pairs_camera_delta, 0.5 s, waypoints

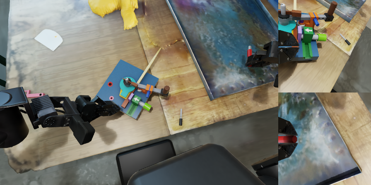R 471 -123 641, 5 6 100, -97 -22 7, 16. L -92 62 602, 66 4 75, -40 86 31, 2. Camera 709, 0 -32 -95

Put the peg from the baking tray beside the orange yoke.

R: position x=-80 y=+16 z=-47 rotation rx=+0.4 ry=-31.3 rz=+31.4 grip=-16 | L: position x=+0 y=-1 z=+0 rotation rx=+0.1 ry=+0.0 rz=+0.0
